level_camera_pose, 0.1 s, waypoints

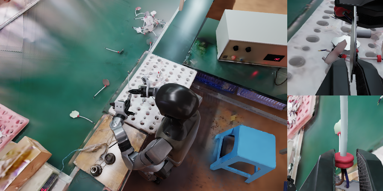R -75 822 523, -96 21 16, 26 82 51, 12. L -85 841 476, 30 15 94, 95 -16 -28, 5. Camera 983, 0 86 52, 100 0 0
R481706381404521516526582551012 L479710369530515594595484472005

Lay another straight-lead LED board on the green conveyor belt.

R481705381403520516526582551006 L479710369530515594595484473000
